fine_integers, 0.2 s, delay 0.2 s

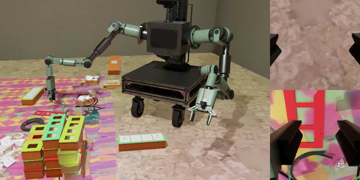R 467 -836 112, 0 0 -100, -93 -37 0, 42. L 663 451 309, 71 0 -70, -2 -100 -2, 75. Base. Camera 1912 766 948, -82 -46 -34, -49 87 0
46690,-83572,11198,-25957,17696,-82,4162,66322,45097,30935,-28855,400,-12087,7540,0,0,0

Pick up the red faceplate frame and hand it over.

46624,-83502,8777,-25948,17699,-39,4178,66327,45083,30938,-28851,407,-12074,7540,-25,5,-2
